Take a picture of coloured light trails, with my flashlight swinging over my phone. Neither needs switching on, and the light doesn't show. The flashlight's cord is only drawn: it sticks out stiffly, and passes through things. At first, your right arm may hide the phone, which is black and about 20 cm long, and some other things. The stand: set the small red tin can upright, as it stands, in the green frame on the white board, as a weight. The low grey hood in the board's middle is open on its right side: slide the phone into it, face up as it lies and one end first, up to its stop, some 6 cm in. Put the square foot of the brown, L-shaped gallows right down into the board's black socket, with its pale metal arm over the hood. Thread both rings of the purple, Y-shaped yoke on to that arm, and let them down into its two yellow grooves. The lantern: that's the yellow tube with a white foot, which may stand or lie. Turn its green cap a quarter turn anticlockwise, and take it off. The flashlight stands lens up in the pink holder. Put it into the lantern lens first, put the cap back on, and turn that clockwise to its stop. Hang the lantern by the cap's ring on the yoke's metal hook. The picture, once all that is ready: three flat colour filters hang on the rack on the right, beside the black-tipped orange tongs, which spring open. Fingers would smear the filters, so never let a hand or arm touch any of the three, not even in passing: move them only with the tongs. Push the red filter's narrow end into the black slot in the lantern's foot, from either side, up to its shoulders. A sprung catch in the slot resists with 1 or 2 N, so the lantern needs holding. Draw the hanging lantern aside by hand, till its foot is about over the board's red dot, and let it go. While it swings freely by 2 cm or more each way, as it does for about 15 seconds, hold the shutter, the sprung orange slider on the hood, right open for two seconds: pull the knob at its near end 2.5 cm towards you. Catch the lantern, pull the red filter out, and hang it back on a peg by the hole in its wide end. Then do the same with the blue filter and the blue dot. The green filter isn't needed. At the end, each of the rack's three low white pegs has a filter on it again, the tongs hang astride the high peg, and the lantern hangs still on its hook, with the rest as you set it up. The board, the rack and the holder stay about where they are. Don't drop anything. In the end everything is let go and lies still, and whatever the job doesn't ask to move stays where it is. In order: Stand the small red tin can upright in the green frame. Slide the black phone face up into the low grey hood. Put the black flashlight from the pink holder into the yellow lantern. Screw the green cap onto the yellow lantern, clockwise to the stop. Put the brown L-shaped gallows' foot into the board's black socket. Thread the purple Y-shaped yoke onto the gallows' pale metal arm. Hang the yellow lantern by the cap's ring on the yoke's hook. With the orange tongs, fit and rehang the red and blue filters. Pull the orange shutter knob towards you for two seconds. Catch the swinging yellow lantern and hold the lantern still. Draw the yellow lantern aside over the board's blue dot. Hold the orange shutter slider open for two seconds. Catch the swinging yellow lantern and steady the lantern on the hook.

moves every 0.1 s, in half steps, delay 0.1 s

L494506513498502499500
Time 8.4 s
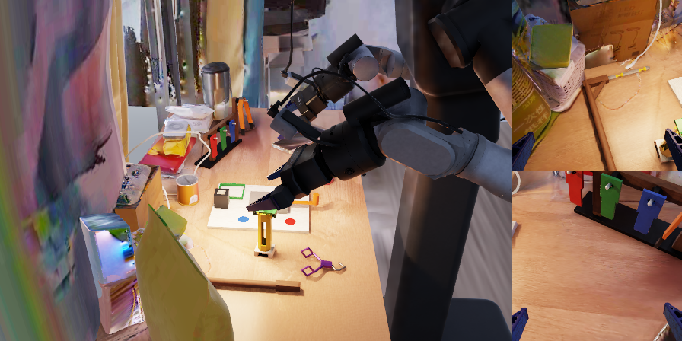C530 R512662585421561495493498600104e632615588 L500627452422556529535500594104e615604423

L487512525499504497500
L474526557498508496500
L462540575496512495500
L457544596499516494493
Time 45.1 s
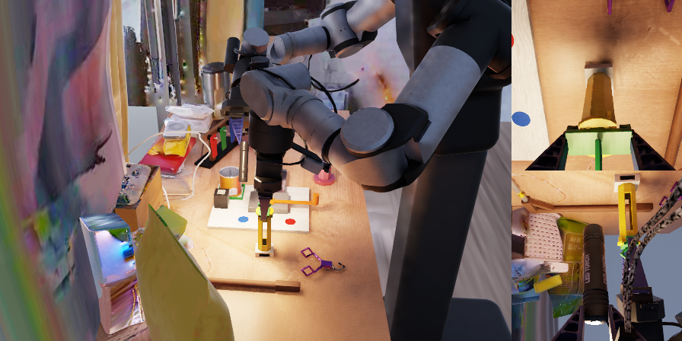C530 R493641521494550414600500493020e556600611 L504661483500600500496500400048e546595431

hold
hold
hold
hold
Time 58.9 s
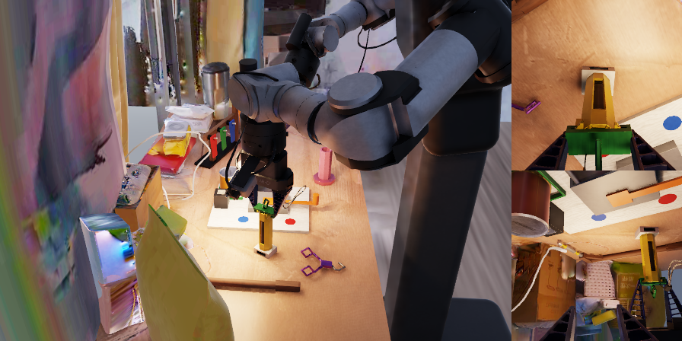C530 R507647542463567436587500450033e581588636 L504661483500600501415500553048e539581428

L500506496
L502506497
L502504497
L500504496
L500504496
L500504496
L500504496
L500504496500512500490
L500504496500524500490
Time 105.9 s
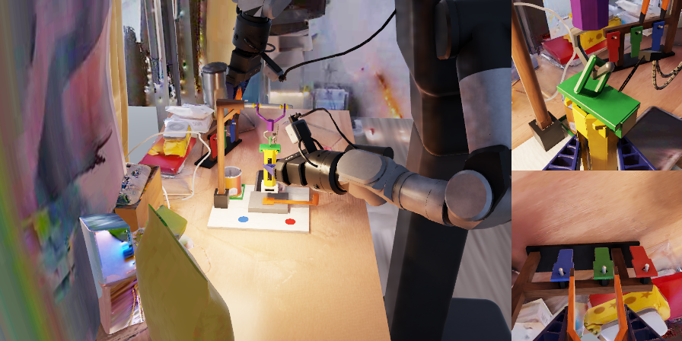C530 R483643584482598508454499411040e543545618 L506655527435525572574501567028e592613428

R469512440513498520500
R481508462509498513500
R489502488505500508500e492520490
R495500497e499516502
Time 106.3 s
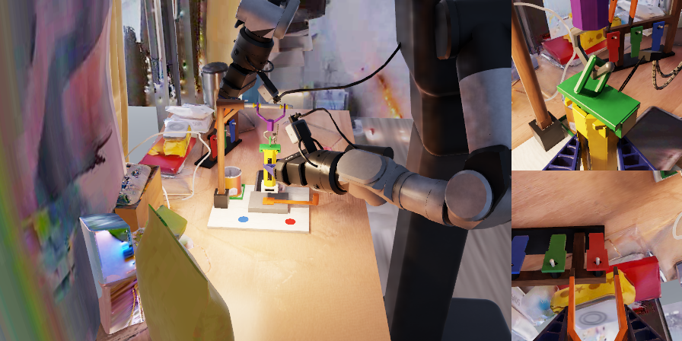C530 R478645574470594515455499411040e536547608 L506655527435525572574501567028e592613428

hold
hold
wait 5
R494516501499498502500
R491534504498498503500
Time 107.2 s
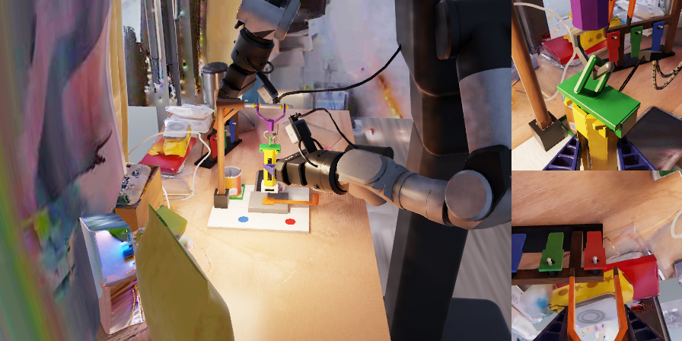C530 R477646573468593515456499410040e536549609 L506655527435525572574501567028e592613428

R492542505
R492538505
R492528502
R496522502e500526500
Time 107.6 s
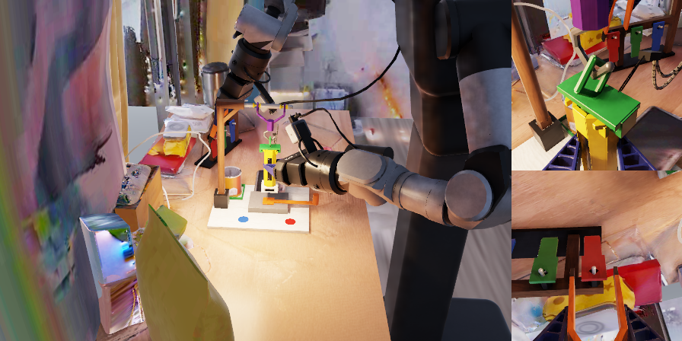C530 R474652574467593514456498410040e536554608 L506655527435525572574501567028e592613428

R498512499500500500460e502522504
R499506497498500499460
R500502496498500499467
R502502497500500500467
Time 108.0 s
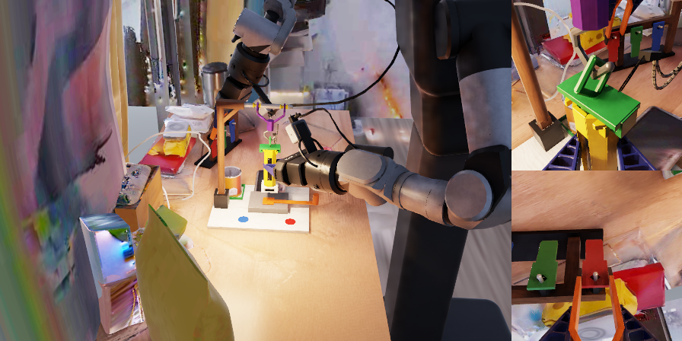C530 R474654575467593514456498410034e536557609 L506655527435525572574501567028e592613428

R501502498500500500467
hold
R502502497
R502502497
R502502497
R502502497
R502502497
hold
R502500497
R505496496
R511494493
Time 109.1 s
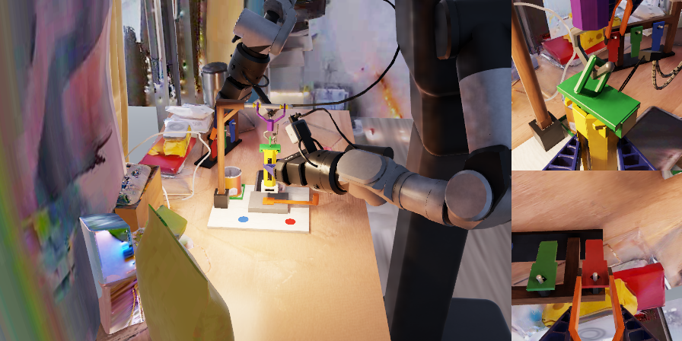C530 R474654575467593514456498410034e536557609 L506655527435525572574501567028e592613428

R518494490
R528492485
R539490479
R540494485486508492490
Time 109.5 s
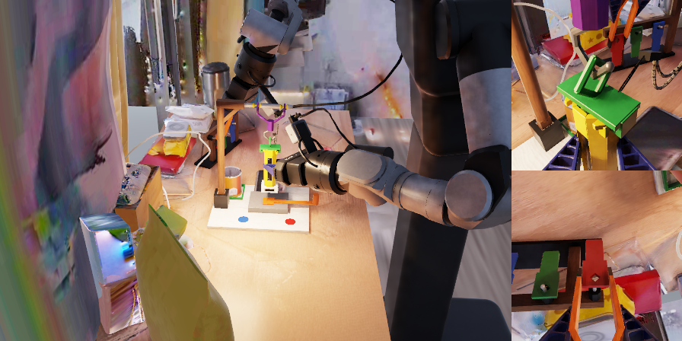C530 R479653572467593514456498410034e536556610 L506655527435525572574501567028e592613428

R538500488473516486490
R531504496466524483490
R532510494460526477490
R525510501460528477490
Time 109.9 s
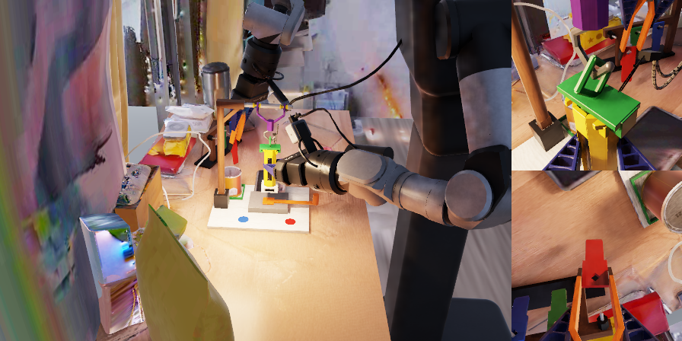C530 R488654569479598498444487418034e540555616 L506655527435525572574501567028e592613428

R522508502461528480490
R523510500460528477490
R522510502460528477490
R521508504459530479490
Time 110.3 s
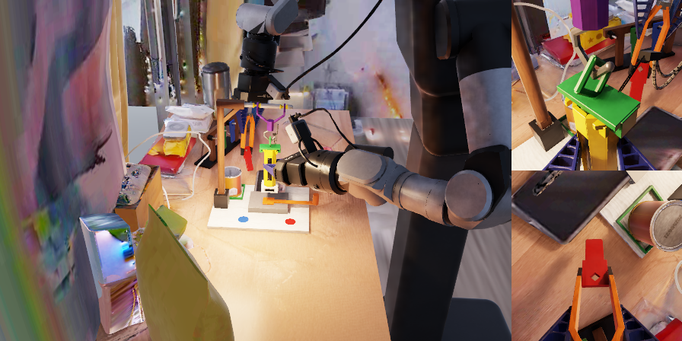C530 R494657567494596471427476436034e547559624 L506655527435525572574501567028e592613428

R523510505460530477490
R523510505462530478490
R523510505462528478490
R523512505460528477490
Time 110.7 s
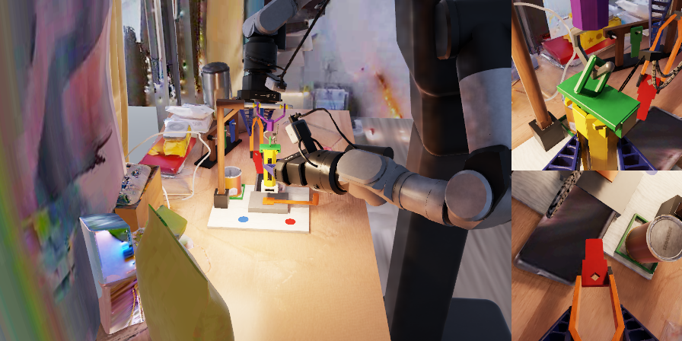C530 R499658567500585448413474457034e553565629 L506655527435525572574501567028e592613428

R523512505461530476490
R525512501461530476490
R525510501460528477490
R526512504460528477490
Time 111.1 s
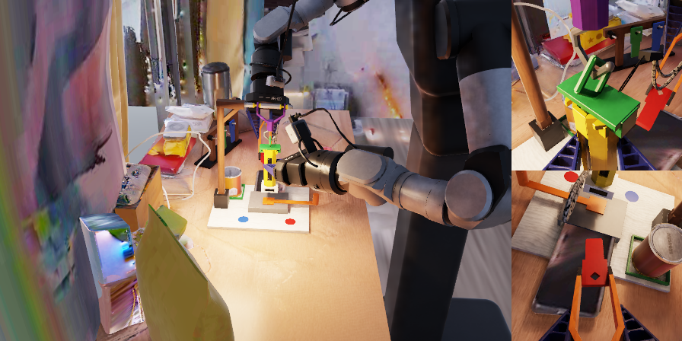C530 R506660566500563423403482485034e561576632 L506655527435525572574501567028e592613428

R524512503462528478490
R519514493469522481490
R513514480476518485490
R503514462487510494490
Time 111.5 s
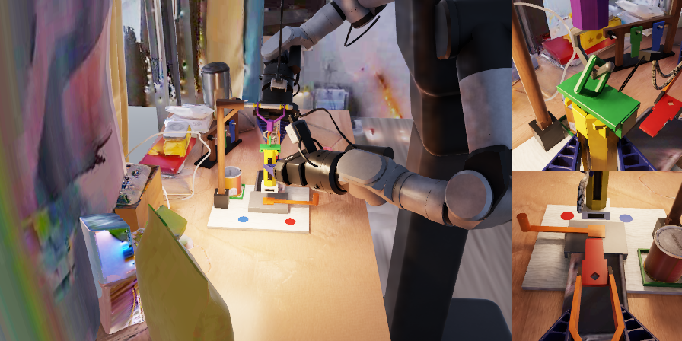C530 R510663564494542410400496505034e566586631 L506655527435525572574501567028e592613428

R499516452
R496508457
R497506470
R497502486
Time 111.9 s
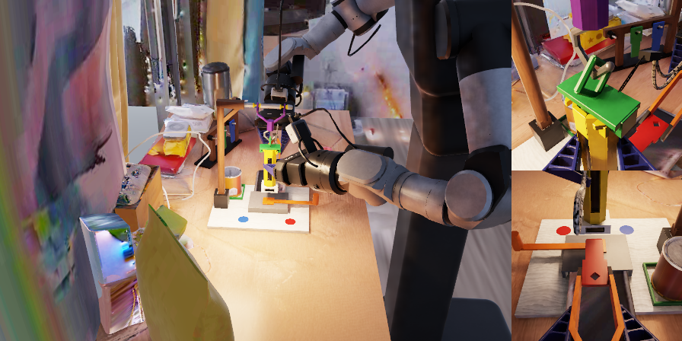C530 R511665557492539408400498508034e567590629 L506655527435525572574501567028e592613428

R499498494
hold
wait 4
R497502498498500499490
R495502492497498498490
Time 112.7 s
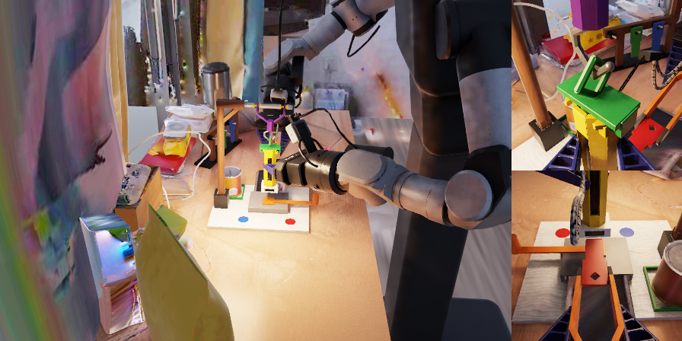C530 R510666555492539408400498508034e566591628 L506655527435525572574501567028e592613428

R496502488495496497490
R496500488
R497500489
R499500487
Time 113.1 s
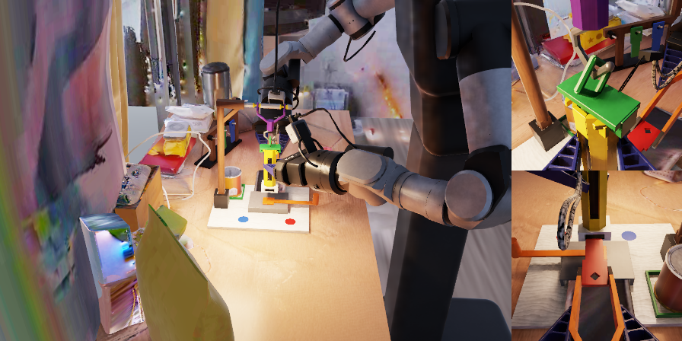C530 R509666554494537407400499506034e564593625 L506655527435525572574501567028e592613428

R500500488
R501500487
R500500486
R501498484
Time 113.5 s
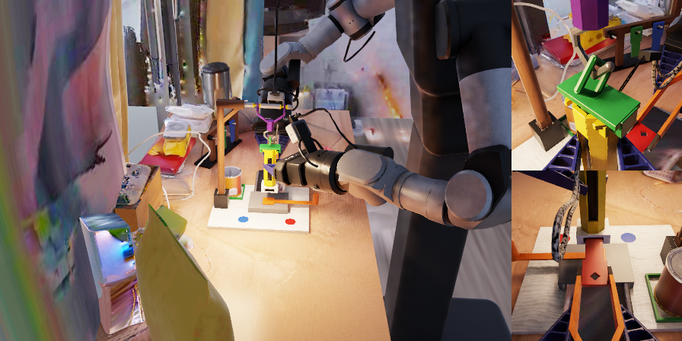C530 R509666552494537408400499507034e564593625 L506655527435525572574501567028e592613428

R500498488
R500500488
R501500487
R501500484
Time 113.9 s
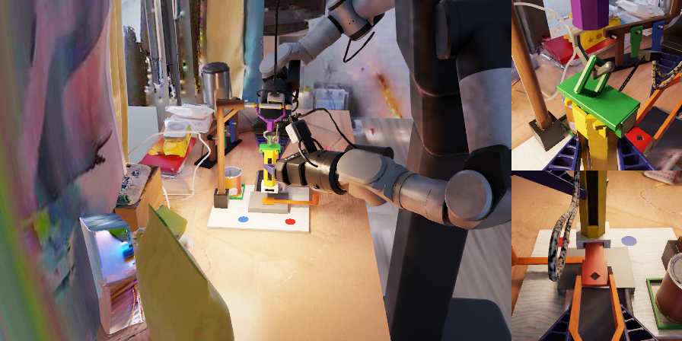C530 R509666550494537407400499507034e563593625 L506655527435525572574501567028e592613428

R500500488
R500498488
R500498486
R500498486
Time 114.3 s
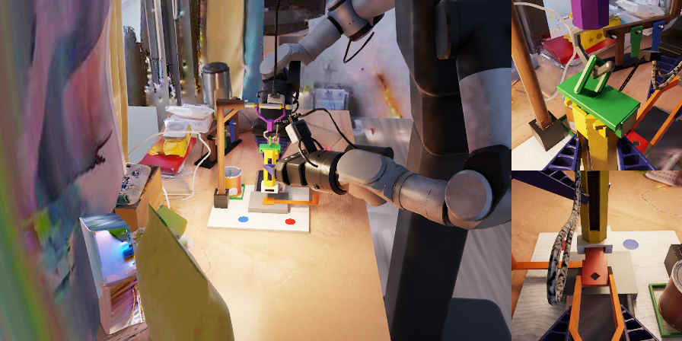C530 R509666548494537407400500507034e563593624 L506655527435525572574501567028e592613428

R499500487
R499500487
R500500486
R500498486
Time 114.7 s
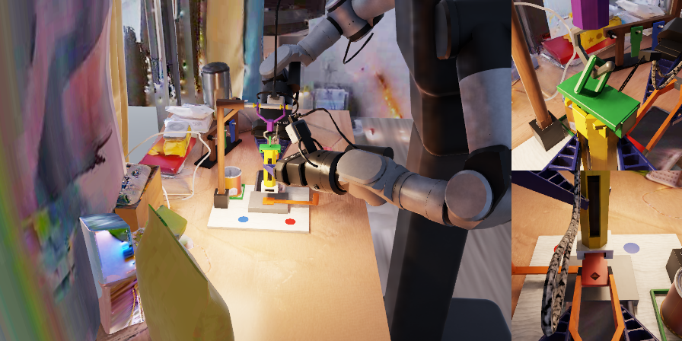C530 R509666546494537407400499507034e563593624 L506655527435525572574501567028e592613428

R500498488
R500500493
R500500496
hold
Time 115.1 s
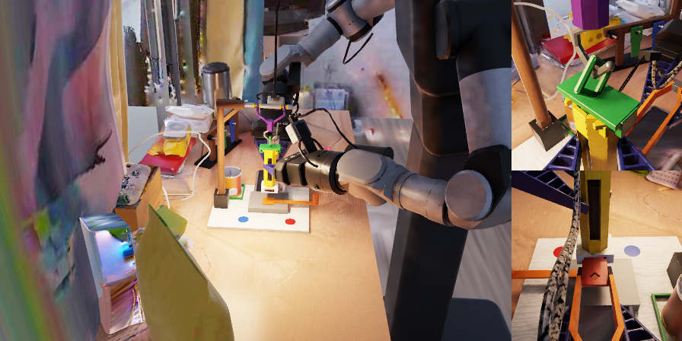C530 R509666544494537407400499507034e563593624 L506655527435525572574501567028e592613428

hold
hold
R499500497500500500514
R499500497500500500505
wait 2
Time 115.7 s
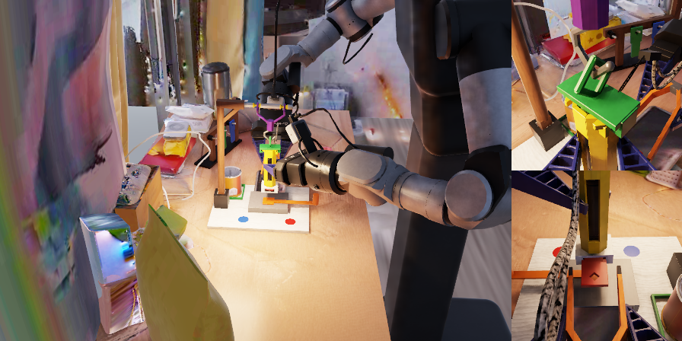C530 R509666544494537407400499507042e563593624 L506655527435525572574501567028e592613428

hold
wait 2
R501496510
R502492520
R502482546 L506502490492502490490
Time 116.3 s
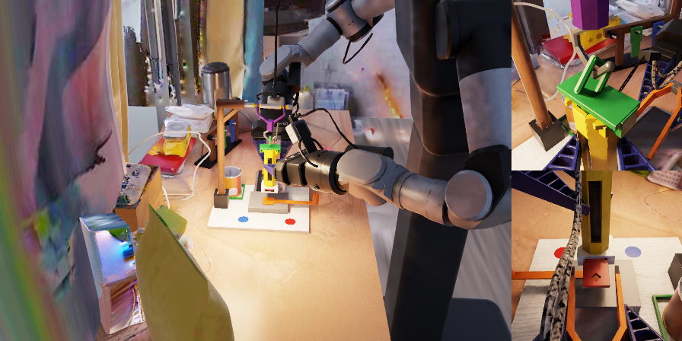C530 R509665545494537407400500506041e563593624 L506655527435525572574501567028e590612427

R503474563 L512502481483502482490
R501472574 L515494476476502478490
R502470577 L523492474475500475490
R500474568 L522488472474498474490
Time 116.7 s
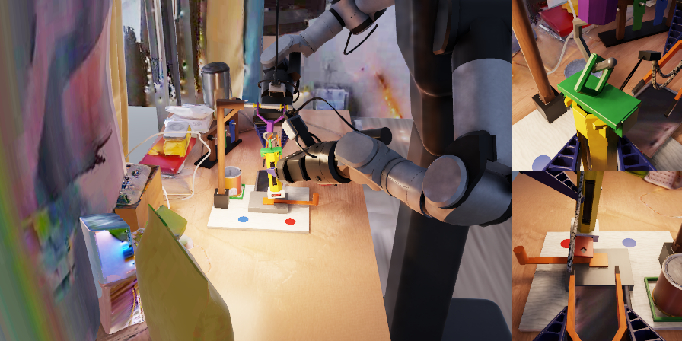C530 R510660557495537407400500506041e565589629 L509656522440543567574498568028e578604419

R500480557 L522486472474496474490
R500486538 L515486479478496482490
R499492528 L511488486484498488490
R500496514 L504492493492500495490
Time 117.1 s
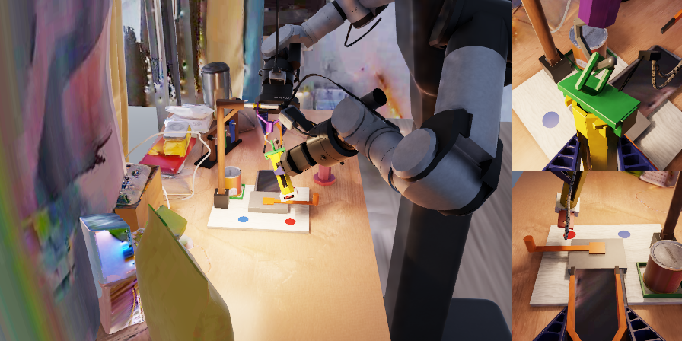C530 R511657566494537407400500506041e567586632 L513654516447564556571497570028e566595415

R499498509 L498494496
R499498506
R497498505 Le507504500
R497498505 Le507506500
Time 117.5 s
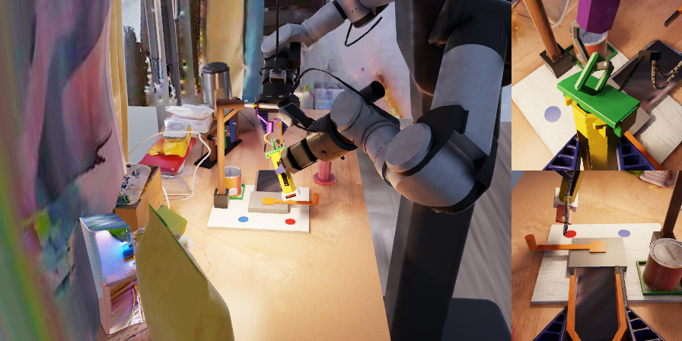C530 R511657567494537407400500506041e567586632 L513653516448565555571498570028e564594416

R498498503
R498496503
R498496503
R498498503
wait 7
L500500500500500500514
L499500497500500500511
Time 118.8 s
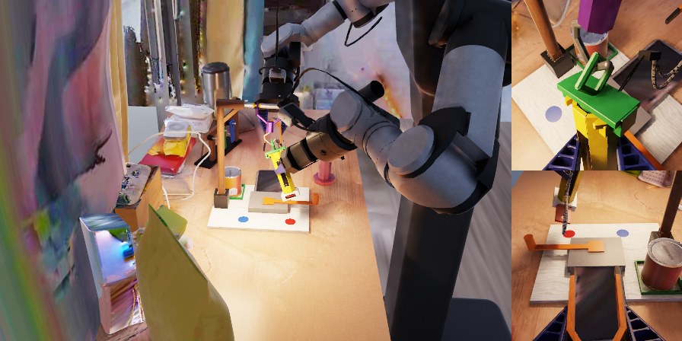C530 R510656567494537407400499506041e567586632 L513653516448566554571498570028e565594415

L511494486500500500509
L521490473
L534484460
L541480453
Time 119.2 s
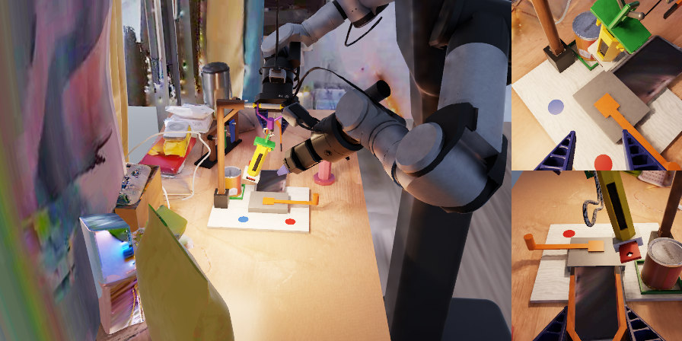C530 R510656568494537407400499506041e567586632 L515652513447565554571498570038e567592413

L538500474503506502500
L530520497507510504500
L537544504510518506500
L548558506515526510500
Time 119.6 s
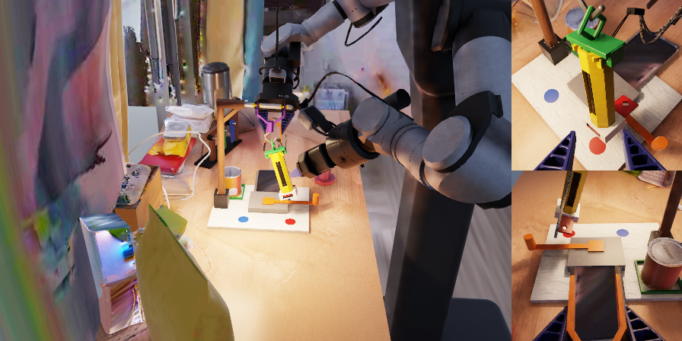C530 R510656568494537407400499506041e567586632 L523651509449560561576498566038e575587407

L551568506514526508500
L545568507514526508500
L538566514515526510500
L533572516515526510500
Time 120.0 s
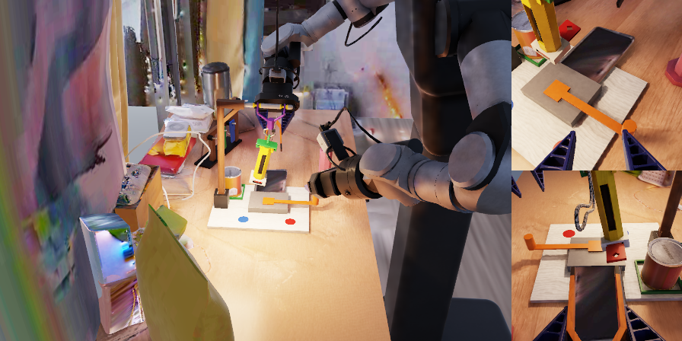C530 R510656568494537407400499506041e567586632 L531661513457549576586498550038e584590407

L523566524514522508500
L514562527509518508500
L497548543504510505500
L485540554
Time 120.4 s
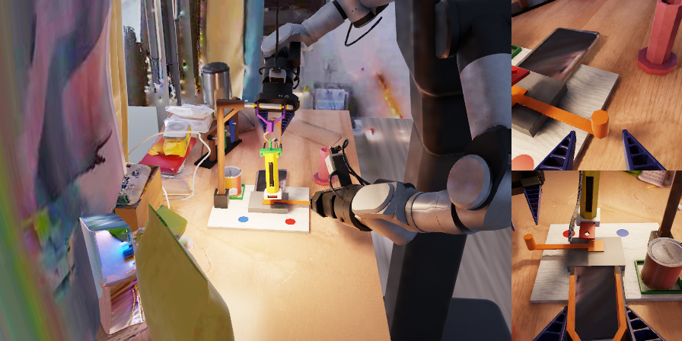C530 R510656568494537407400499506041e567586632 L537674520469538587594500534038e587603416

L488522538500502500478
L497512512500502500478
L500508500498500499472
L502504501500500500483
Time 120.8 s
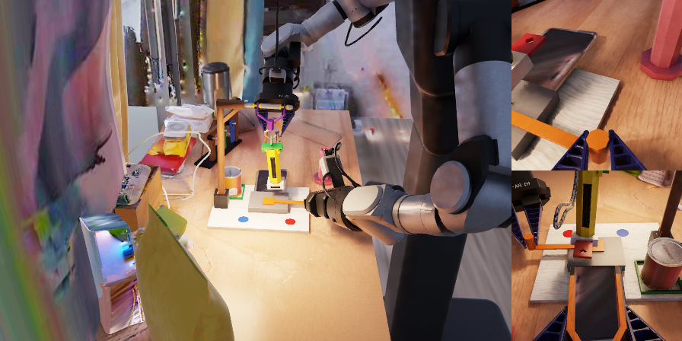C530 R510656568494537407400499506041e567586632 L535678526469537588594500533018e584608421

L510502499500500500485
L517502499500500500485
L527502498498500499485
L533502497
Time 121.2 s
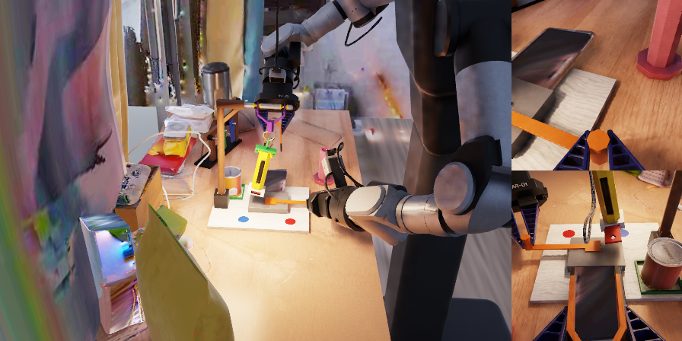C530 R510656568494537407400499506041e567586632 L536678526469537587594500533016e586608421

L530502497
L523502498
L513502499
L507502500
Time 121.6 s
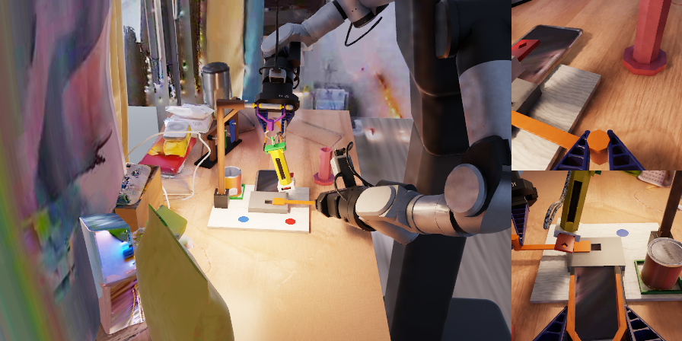C530 R510656568494537407400499506041e567586632 L541678526469538587594500534016e589607420

L504502498
L504502498
L506502499
L506502499
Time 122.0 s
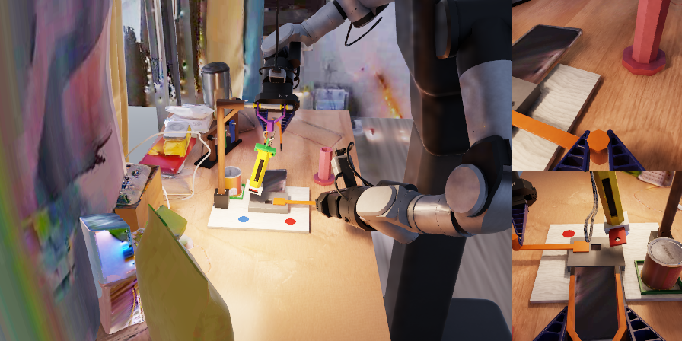C530 R510656568494537407400499506041e567586632 L541678526469538587594500534016e590607420

L503502499
L503502499
L503502499
L504502500
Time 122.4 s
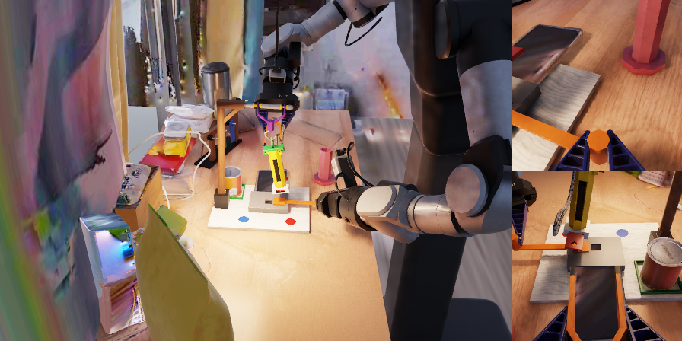C530 R510656568494537407400499506041e567586632 L541678526469538587594500534016e590607420

L504502500
L503502499
L503502499
L503502499
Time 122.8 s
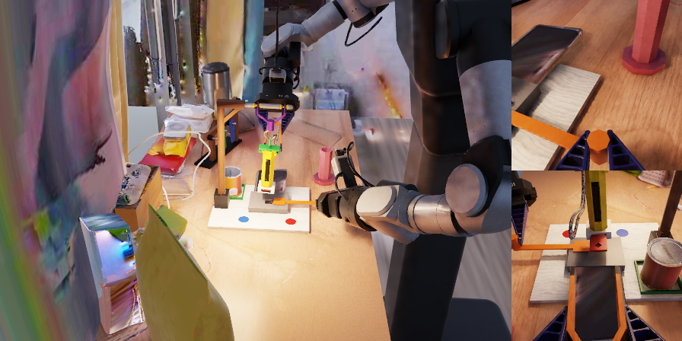C530 R510656568494537407400499506041e567586632 L541678526469538587594500534015e590607420

L504502500
L503502499
L503502499
L503502499
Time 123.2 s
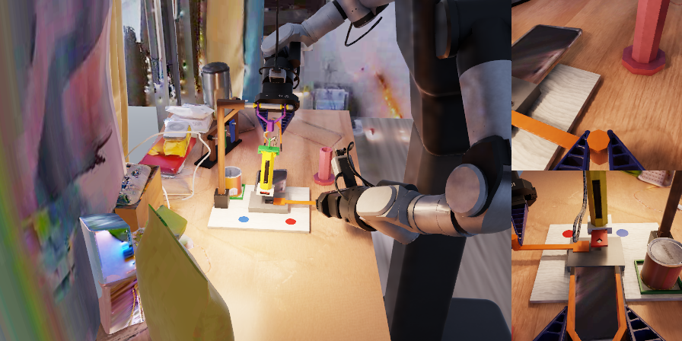C530 R510656568494537407400499506041e567586632 L541678526469538587594500534015e590607420

L503502499
L503502499
L503502499
L503502499
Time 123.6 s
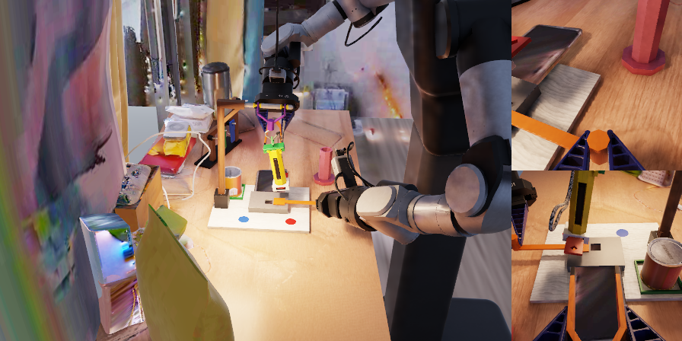C530 R510656568494537407400499506041e567586632 L541678526469538587594500533015e590607420

hold
hold
hold
hold
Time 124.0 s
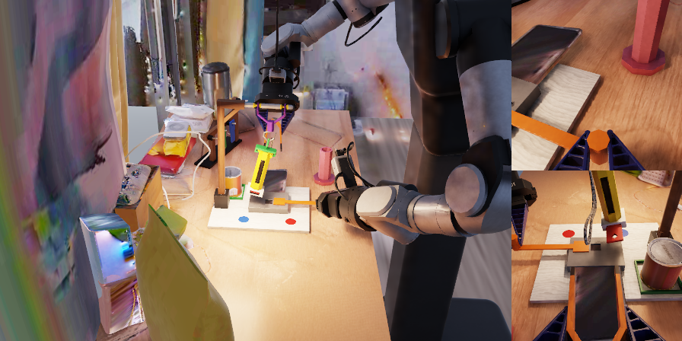C530 R510656568494537407400499506041e567586632 L541678526469538587594500533015e590607420

hold
hold
hold
hold
